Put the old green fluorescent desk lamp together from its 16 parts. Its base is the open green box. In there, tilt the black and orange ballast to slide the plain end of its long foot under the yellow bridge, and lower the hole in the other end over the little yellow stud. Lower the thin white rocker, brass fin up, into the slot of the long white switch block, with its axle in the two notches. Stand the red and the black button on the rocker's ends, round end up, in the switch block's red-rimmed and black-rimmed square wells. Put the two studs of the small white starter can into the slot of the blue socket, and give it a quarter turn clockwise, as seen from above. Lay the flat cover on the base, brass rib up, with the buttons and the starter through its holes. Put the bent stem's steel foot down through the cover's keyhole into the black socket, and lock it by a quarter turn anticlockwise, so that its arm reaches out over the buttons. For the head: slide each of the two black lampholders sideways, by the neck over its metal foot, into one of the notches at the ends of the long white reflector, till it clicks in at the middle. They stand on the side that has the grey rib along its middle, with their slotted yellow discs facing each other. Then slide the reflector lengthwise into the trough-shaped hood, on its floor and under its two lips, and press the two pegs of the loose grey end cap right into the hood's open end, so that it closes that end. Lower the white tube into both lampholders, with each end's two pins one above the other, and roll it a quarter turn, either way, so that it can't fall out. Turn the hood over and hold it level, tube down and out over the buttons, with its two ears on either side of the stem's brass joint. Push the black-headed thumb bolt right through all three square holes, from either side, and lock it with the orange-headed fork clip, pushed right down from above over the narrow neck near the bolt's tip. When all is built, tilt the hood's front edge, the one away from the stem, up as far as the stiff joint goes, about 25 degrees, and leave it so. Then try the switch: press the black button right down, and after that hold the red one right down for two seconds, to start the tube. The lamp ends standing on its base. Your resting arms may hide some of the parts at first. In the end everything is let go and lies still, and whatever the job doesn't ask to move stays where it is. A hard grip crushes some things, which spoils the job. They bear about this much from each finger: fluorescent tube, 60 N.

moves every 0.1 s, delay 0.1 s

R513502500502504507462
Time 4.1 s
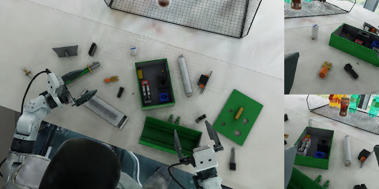C575 R533683280474511596596490527075e530687193 L460699318583508555555479419083e414697245

R525505500503508514462
R540512507500513524476
R549518514496516530494
R549529527487518529500
R543536535479517526500
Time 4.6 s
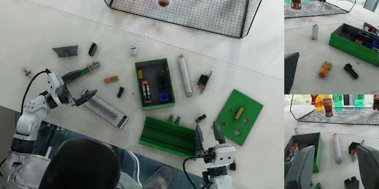C575 R549689285491509599598521507044e532690201 L460699318583508555555479419083e414697245

R528542544472516517500
R517547548467515511500
R501548549464514501500
R492548547462514494500
R483541538466512489500
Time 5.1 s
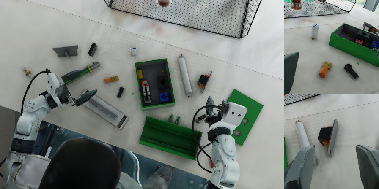C575 R555708310514555582592523469044e540691228 L460699318583508555555479419083e414697245

R479534530471511486500
R484523518479509486500
R490512513485507488500
R497503507493504492500
R499498505497501495500
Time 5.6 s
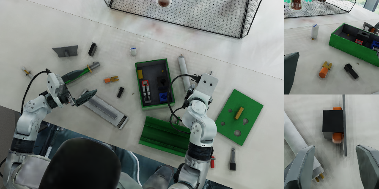C575 R548717317530571564590501457044e535692246 L460699318583508555555479419083e414697245

R501494504500500497500
R500493505
R499492505
R498491506502499498500
R499494504
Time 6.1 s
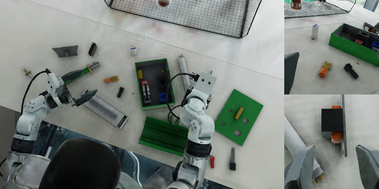C575 R548717317532571563590499456044e534691247 L460699318583508555555479419083e414697245

R499495503
R500497501
R500498501
hold
hold
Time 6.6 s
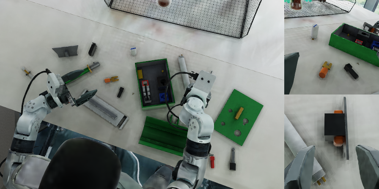C575 R548716318532570564590498457044e534691248 L460699318583508555555479419083e414697245

hold
R503506505
R505511510
R507515511
R506513508
R505510506
R504508506
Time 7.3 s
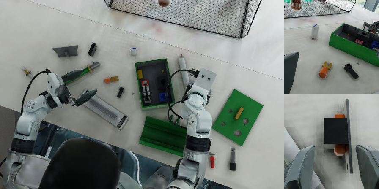C575 R550720322532570563590498457044e534690249 L460699318583508555555479419083e414697245

R504507505
R505507505
R504507505
R505507505
R504505503
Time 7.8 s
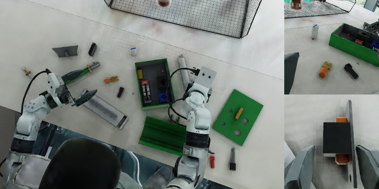C575 R551723324532570563590498456044e534689251 L460699318583508555555479419083e414697245

R502503501
hold
hold
hold
R500500500501499500472
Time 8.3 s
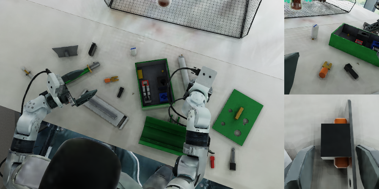C575 R551724324532570563590498456044e534689251 L460699318583508555555479419083e414697245

R500500500501499500472
R501500500500500500484
R501501499500500500488
R501501499500500500488
R501500500500500500488
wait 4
R500499499 L503499498506505504460
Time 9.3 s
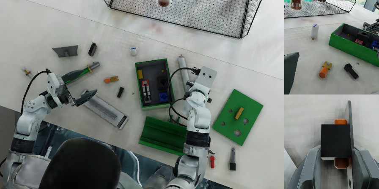C575 R551724324532570564590499457029e534689251 L460699317583508555555480419076e413696246

R500498499 L505499496513509508460
R500496500 L511498492521516514475
R500495500 L516497488526519517493
R500488500 L521495484529522519500
R499481501 L525495480529522519500
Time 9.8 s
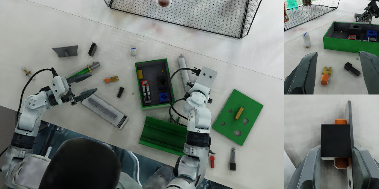C575 R552722323532571563590497457029e536688250 L467697313593512535533520408043e413695251

R486469505508489506490 L528495478530522520500
R474459509515479510490 L531494476530523519500
R459459503517470513490 L533492475530523519500
R449466496514467515490 L533493474530523519500
R442474484511466517490 L533495474530523519500
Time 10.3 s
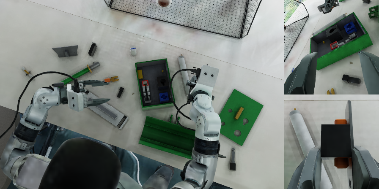C575 R542710323503563578598513485029e540687245 L480694304595527514494560420043e413693259

R439478477508466518490 L533497476529523519500
R439485467505468519490 L531500478529522520500
R442487463502470519490 L528503480528521520500
R446490457500472520490 L523506484525519518500
R450491454499474521490 L518507489522517516500
